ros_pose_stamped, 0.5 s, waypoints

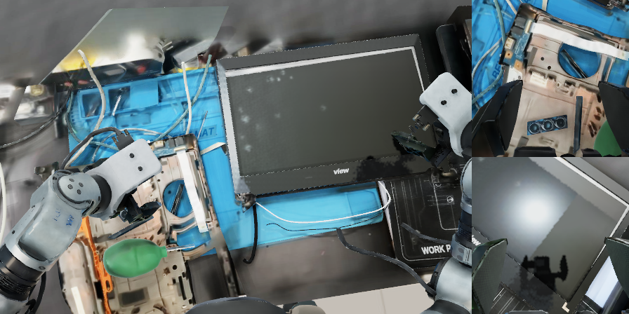R 347 -282 121, 54 40 -74, 63 -77 5, 76. L 289 120 101, 22 -46 -86, -90 -45 1, 63. Camera 110 5 928, 24 -3 -97, -10 -99 0
right_pose: {position: {x: 0.3473, y: -0.2817, z: 0.1214}, orientation: {x: -0.876, y: -0.323, z: -0.344, w: 0.100}}
right_gripper: {position: 0.0757}
left_pose: {position: {x: 0.2886, y: 0.1198, z: 0.1012}, orientation: {x: 0.821, y: -0.506, z: 0.223, w: 0.144}}
left_gripper: {position: 0.0631}

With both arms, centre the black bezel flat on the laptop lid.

right_pose: {position: {x: 0.3122, y: -0.2759, z: 0.0920}, orientation: {x: -0.777, y: -0.582, z: -0.199, w: 0.131}}
right_gripper: {position: 0.0625}
left_pose: {position: {x: 0.2955, y: -0.0072, z: 0.0917}, orientation: {x: 0.684, y: -0.654, z: 0.234, w: 0.220}}
left_gripper: {position: 0.0632}
